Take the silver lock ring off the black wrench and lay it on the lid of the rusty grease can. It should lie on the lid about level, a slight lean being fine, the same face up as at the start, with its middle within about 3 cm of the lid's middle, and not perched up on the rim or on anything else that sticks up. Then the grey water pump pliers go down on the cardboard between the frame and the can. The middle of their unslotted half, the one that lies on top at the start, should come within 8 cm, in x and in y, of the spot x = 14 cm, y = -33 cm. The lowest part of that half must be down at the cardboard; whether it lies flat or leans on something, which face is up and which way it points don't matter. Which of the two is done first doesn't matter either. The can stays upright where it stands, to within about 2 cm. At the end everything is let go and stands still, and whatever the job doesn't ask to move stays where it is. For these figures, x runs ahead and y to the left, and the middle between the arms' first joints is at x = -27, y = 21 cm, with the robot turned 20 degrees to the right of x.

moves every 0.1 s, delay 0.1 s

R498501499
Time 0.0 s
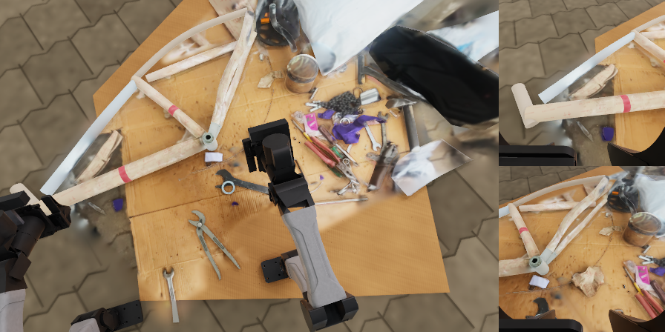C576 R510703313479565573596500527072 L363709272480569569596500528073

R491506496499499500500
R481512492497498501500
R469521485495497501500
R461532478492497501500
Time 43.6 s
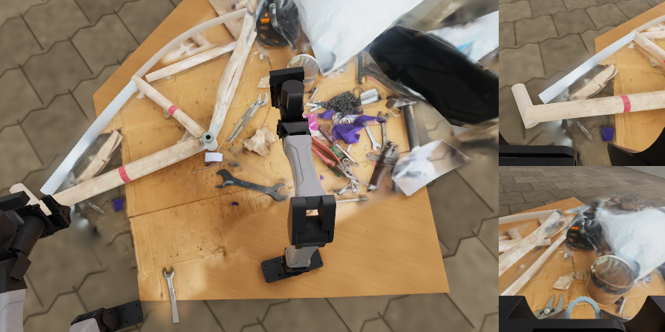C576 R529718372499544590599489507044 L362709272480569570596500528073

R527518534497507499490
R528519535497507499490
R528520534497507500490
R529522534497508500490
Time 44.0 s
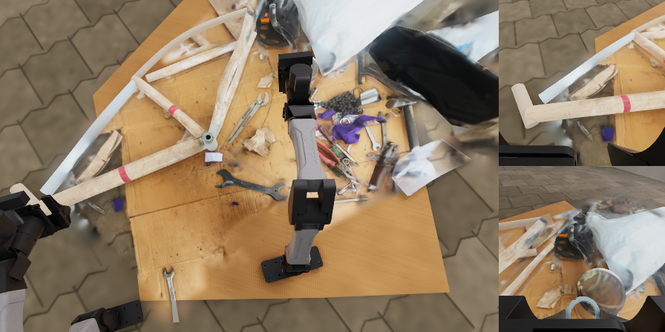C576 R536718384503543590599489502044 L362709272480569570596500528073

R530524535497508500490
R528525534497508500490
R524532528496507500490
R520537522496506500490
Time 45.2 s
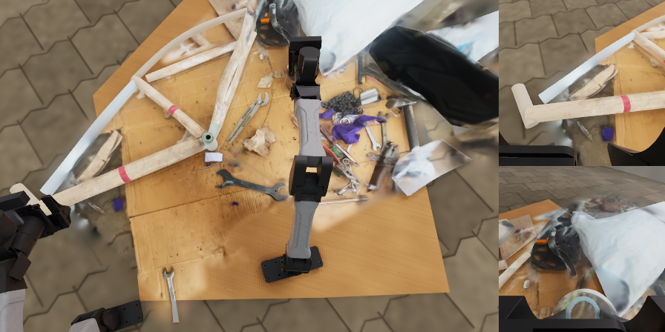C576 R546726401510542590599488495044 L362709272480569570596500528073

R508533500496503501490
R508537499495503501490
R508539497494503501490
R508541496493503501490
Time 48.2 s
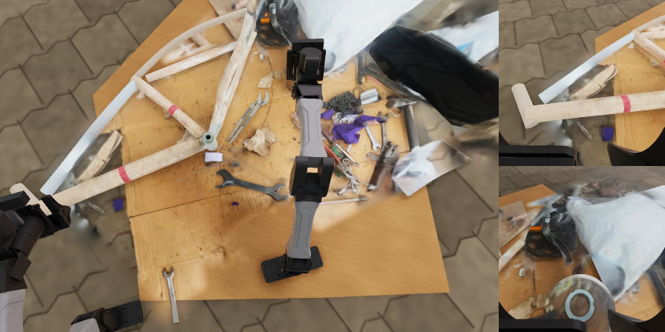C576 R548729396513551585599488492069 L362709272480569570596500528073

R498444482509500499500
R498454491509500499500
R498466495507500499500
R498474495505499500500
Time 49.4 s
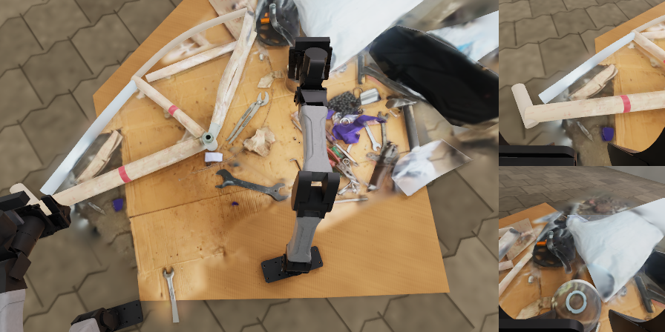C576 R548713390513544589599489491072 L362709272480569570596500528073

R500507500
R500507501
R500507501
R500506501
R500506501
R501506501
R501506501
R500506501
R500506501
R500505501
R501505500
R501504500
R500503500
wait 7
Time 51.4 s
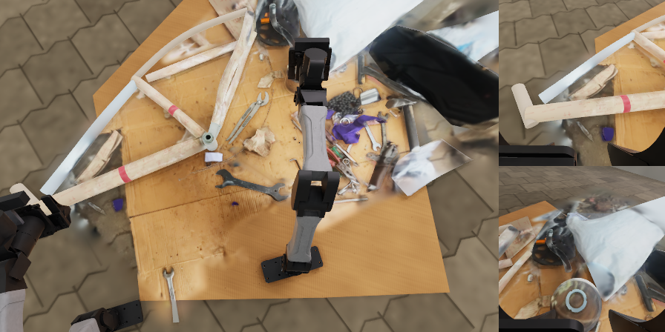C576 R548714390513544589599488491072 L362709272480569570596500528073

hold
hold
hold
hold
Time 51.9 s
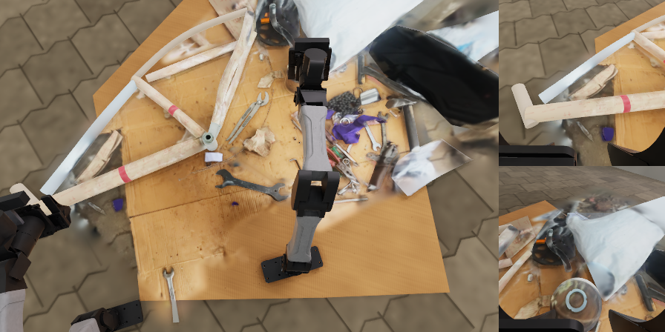C576 R548714390513544589599488491072 L362709272480569570596500528073

done
